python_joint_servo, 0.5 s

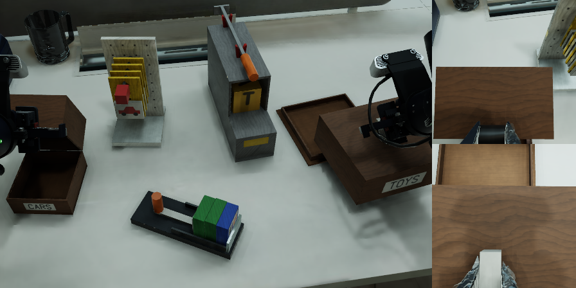R joints -1 90 67 -30 -5 -8, 412 -282 110, 56 9 -82, 17 -99 0, 14. L joints -4 89 61 -5 6 5, 457 263 152, 81 -14 -57, -17 -98 0, 18. Camera -37 54 602, 67 -10 -73, -14 -99 0
right.servo_j([-0.009, 1.575, 1.167, -0.525, -0.094, -0.131])
right.gripper.move(0.014)
left.servo_j([-0.062, 1.559, 1.061, -0.086, 0.102, 0.091])
left.gripper.move(0.018)

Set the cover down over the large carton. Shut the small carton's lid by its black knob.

right.servo_j([0.083, 2.000, 1.697, -0.612, -0.042, -0.043])
right.gripper.move(0.000)
left.servo_j([-0.025, 1.422, 0.703, 0.124, 0.138, 0.115])
left.gripper.move(0.000)
